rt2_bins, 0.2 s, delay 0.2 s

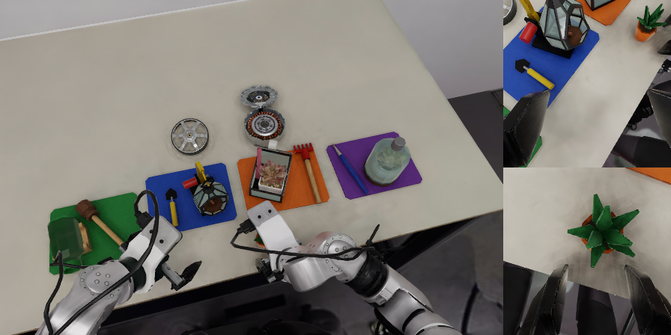R 244 -17 17, 40 15 -90, 33 -94 -2, 52. L 267 145 106, 45 -54 -71, -80 -59 -6, 82. Camera 68 60 712, 47 -10 -88, -20 -98 0

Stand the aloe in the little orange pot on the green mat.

0 128 118 132 133 118 132 94 125 105 120 127 128 143 33
